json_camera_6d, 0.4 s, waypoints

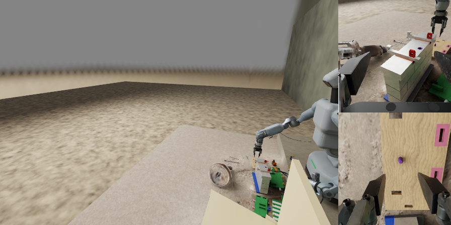R 1064 540 2073, -1 96 28, 94 10 -33, 44. L 983 498 1436, -29 -11 95, 96 -3 29, 81. Camera 1219, 0 -96 -28
{"right": {"position": [1.064, 0.540, 2.073], "rotation": [0.342, -0.264, 0.902, 0.940, 0.103, -0.326], "gripper": 0.044}, "left": {"position": [0.983, 0.498, 1.436], "rotation": [0.007, -0.994, -0.113, 0.956, -0.027, 0.293], "gripper": 0.081}}

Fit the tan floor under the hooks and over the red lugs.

{"right": {"position": [1.068, 0.549, 2.079], "rotation": [0.381, -0.251, 0.890, 0.925, 0.102, -0.367], "gripper": 0.045}, "left": {"position": [0.983, 0.497, 1.435], "rotation": [0.006, -0.994, -0.113, 0.956, -0.028, 0.293], "gripper": 0.080}}
